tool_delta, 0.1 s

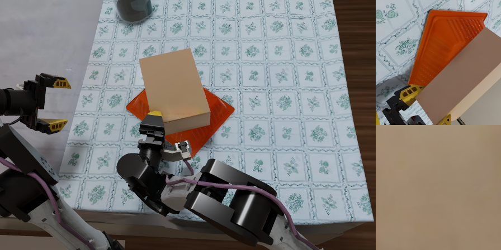R -124 738 390, 15 6 99, -6 100 -5, 77. L -345 651 405, 59 71 38, 21 -59 78, 80. Camera 842, -5 89 46, 100 6 0

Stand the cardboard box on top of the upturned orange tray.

R505515501499500498517 L500500500500500500499
